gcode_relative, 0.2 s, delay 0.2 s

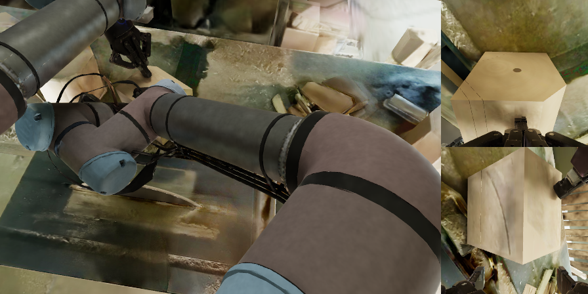R 525 74 130, 49 -54 -68, 51 -45 73, 87. L 663 104 144, -38 -41 -83, 73 -68 0, 1. Camera 77 -4 760, 49 -9 -87, -10 -99 5

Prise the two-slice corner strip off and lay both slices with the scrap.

T1 G91 G1 X0.2 Y-0.3 Z0.3 A0.0 B0.0 C-0.1 S87.3
T2 G91 G1 X0.0 Y0.0 Z0.0 A0.0 B0.0 C0.0 S0.0
